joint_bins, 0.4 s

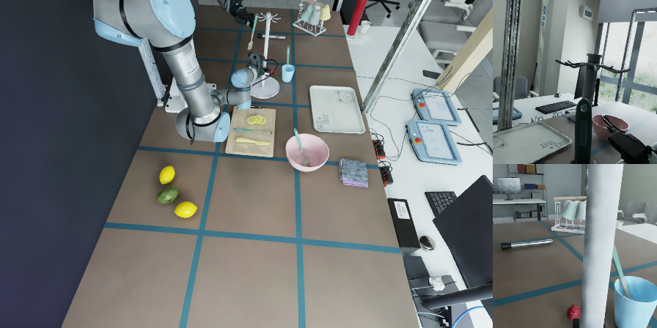R joints 17 -44 66 -2 81 14, 412 152 128, 40 84 -36, 90 -43 0, 19. L joints -7 -79 -147 14 -306 161, 331 246 321, 65 -74 -15, -73 -67 12, 13. Camera 405 -1138 1005, -4 57 -82, 100 8 1

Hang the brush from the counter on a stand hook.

128 128 128 128 128 128 1 129 127 128 127 126 133 0
